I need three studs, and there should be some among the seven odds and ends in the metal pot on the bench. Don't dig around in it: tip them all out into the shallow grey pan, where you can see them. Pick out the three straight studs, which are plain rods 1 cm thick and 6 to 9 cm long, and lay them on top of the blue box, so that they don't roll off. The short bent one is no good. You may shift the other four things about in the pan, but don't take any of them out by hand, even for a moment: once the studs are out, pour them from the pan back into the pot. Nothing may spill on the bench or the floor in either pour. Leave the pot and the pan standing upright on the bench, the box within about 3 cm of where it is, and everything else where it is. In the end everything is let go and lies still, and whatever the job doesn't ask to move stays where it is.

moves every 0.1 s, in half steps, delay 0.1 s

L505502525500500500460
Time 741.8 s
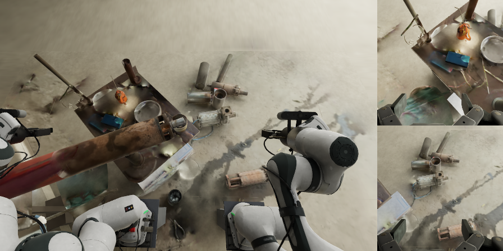C565 R593677328501587550600501496089e574634176 L335679333501587550600501497089e421609217

L508506549500500500460
L528512594498500499460
L545518633500498497460
L569526653493490486466
L584534658488484477475
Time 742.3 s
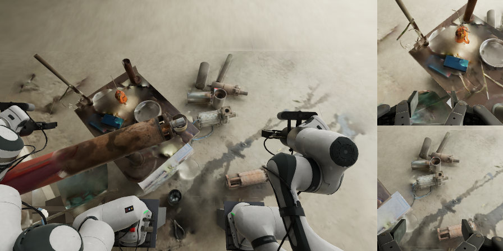C565 R593677328501587550600501496089e574634176 L340681343501587549600500497053e419607223

L598538647482476469484
L606540638479472463493
L620544621472468458500
L628544609469468456500
L637544595467466456500
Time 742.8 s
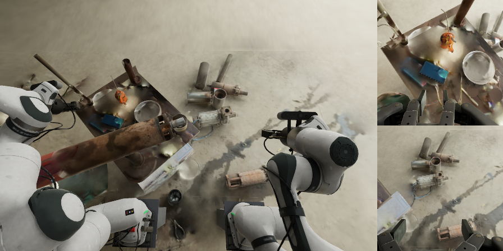C565 R593677328501587550600501496089e574634176 L362690367513591540598481512032e416605241

L642546589464464456500
L647548580461464459500
L651548573458464459500
L653550567457464461500
L654552563456462462500
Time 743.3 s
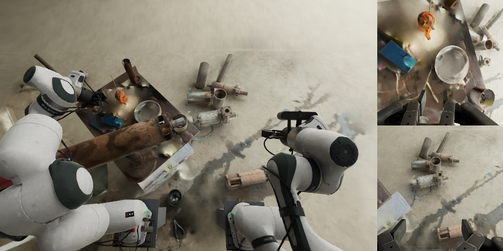C565 R593677328501587550600501496089e574634176 L390701381530593523585463538032e415607259

L656554557455464467500
L658554552453464468500
L660556547452466470500
L660556544451468471500
L659560538450468476500
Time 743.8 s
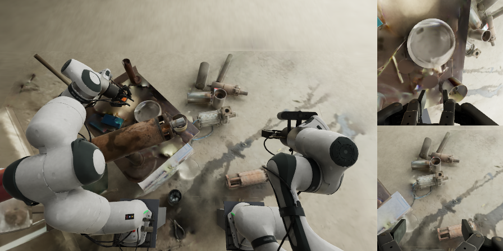C565 R593677328501587550600501496089e574634176 L420714388546589505565463566032e417612276

L659562535448470477500
L660564531450472479500
L660566528452474480500
L658568524452476483500
L656570520452478485500
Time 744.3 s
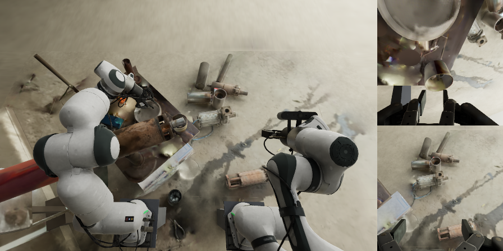C565 R593677328501587550600501496089e574634176 L450728391558581488547479585032e422621292

L655574516456480487500
L654578510459482489500
L640578506472488492500
L626576502483492496500
L598564505493494496500
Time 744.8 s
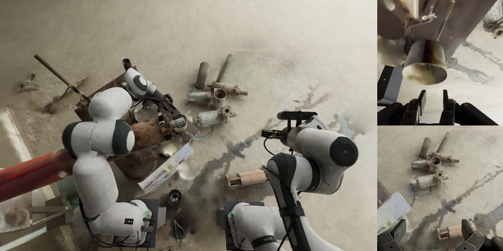C565 R593677328501587550600501496089e574634176 L478744389565572475538498593032e428633304

L579550506
L549526510
L525508514
L511496518
L507490519
